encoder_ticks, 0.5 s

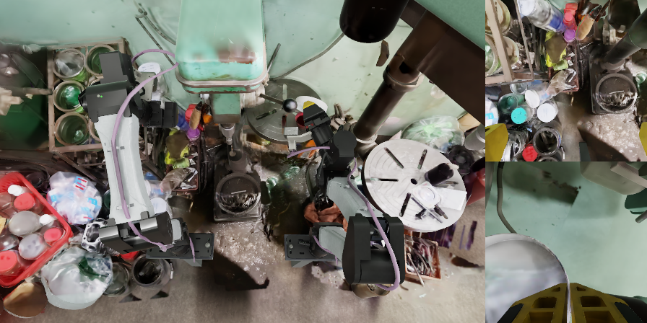R joints 1 64 23 49 -20 -110, 357 -162 660, 93 35 13, -25 33 91, 2. L joints 13 76 99 -82 6 12, 276 269 704, 51 2 -86, 1 -100 -2, 94. Camera -157 28 1288, 46 0 -89, 1 -100 1
2055,2781,2314,2603,1823,791,2,2199,2913,3170,1113,2111,2183,94

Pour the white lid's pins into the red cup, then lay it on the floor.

2054,2884,2234,2897,1805,743,0,2199,2913,3170,1113,2111,2183,94
